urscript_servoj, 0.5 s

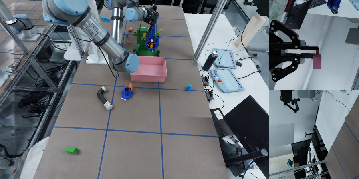R joints 44 -35 121 -248 263 308, 520 -52 488, 55 77 -32, -33 -14 -93, 14. L joints -23 -124 -124 -141 -54 139, 468 33 550, 81 -59 -4, 54 77 -35, 44. Camera 420 -1132 1012, -3 57 -82, 100 5 0
servoj([0.7624, -0.6135, 2.1199, -4.3320, 4.5954, 5.3696]) # right
rq_move(216) # right
servoj([-0.4097, -2.1580, -2.1624, -2.4588, -0.9478, 2.4234]) # left
rq_move(126) # left

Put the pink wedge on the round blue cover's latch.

servoj([0.7685, -0.6116, 2.1196, -4.3266, 4.5909, 5.3729]) # right
rq_move(254) # right
servoj([-0.4210, -2.1855, -2.1139, -2.4587, -0.9718, 2.4186]) # left
rq_move(125) # left
